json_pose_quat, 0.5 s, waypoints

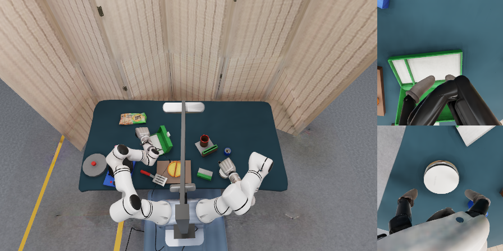R 264 -285 62, 14 -26 -96, 86 50 -1, 86, tips 13 77 140, 6 153 151, -8 78 94, -25 81 77, -43 76 77. L 499 246 92, 8 -21 -97, 97 25 3, 17, tips 17 96 113, 44 113 140, 34 76 79, 51 74 70, 61 80 51. Camera -149 -3 1396, 49 -3 -87, -5 -100 1
{"right": {"position": [0.264, -0.285, 0.062], "rotation": [0.125, 0.493, 0.858, -0.077], "gripper": 0.086, "thumb": [0.013, 0.077, 0.140], "index": [0.006, 0.153, 0.151], "middle": [-0.008, 0.078, 0.094], "ring": [-0.025, 0.081, 0.077], "little": [-0.043, 0.076, 0.077]}, "left": {"position": [0.499, 0.246, 0.092], "rotation": [0.099, 0.609, 0.785, -0.059], "gripper": 0.017, "thumb": [0.017, 0.096, 0.113], "index": [0.044, 0.113, 0.140], "middle": [0.034, 0.076, 0.079], "ring": [0.051, 0.074, 0.070], "little": [0.061, 0.080, 0.051]}}

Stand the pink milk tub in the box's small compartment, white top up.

{"right": {"position": [0.264, -0.284, 0.062], "gripper": 0.092}, "left": {"position": [0.484, 0.414, 0.054], "rotation": [-0.118, 0.650, 0.742, 0.109], "gripper": 0.045, "thumb": [0.021, 0.092, 0.122], "index": [0.045, 0.125, 0.143]}}
